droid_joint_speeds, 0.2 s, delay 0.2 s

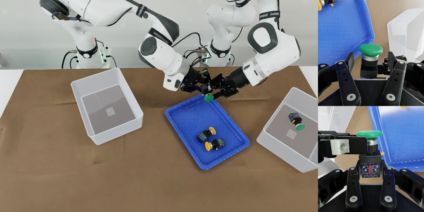R joints -3 34 57 -103 13 153 28, 457 206 170, -6 70 -71, 5 -71 -71, 39. L joints -12 -7 4 -131 -53 118 20, 499 218 178, 3 -71 -70, 8 -70 71, 61. Camera 1035 -26 874, -57 3 -82, 3 100 2

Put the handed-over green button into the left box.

[0.00, 0.00, 0.00, 0.00, 0.00, 0.00, 0.00, 1.00, -0.01, 0.01, -0.01, -0.01, -0.02, 0.02, 0.01, 0.29]
